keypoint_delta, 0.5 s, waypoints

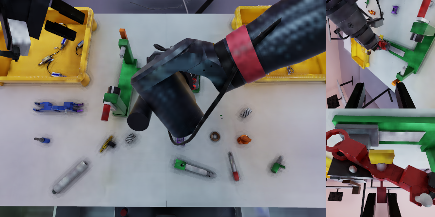R 26 440 273, 8 71 70, -100 2 10, 14. L -181 305 269, 76 65 -4, -65 75 -11, 43. Camera 602, 0 96 29, 100 0 0

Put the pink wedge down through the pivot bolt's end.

R500507499488499502516499500 L501500499496504500502497501
